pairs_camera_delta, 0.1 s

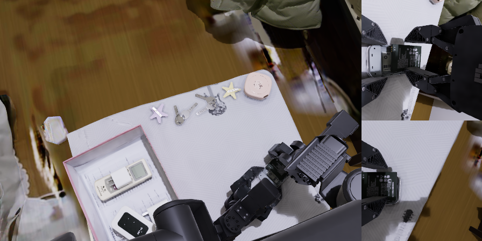R 262 108 874, -1 12 99, 70 71 -8, 48. L 224 152 882, 60 -32 74, 66 71 -23, 56. Camera 905, 0 -30 -95

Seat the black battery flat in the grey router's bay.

R: position x=+1 y=+2 z=+1 rotation rx=-0.1 ry=+0.1 rz=+0.1 grip=-18 | L: position x=+0 y=+0 z=+0 grip=-10
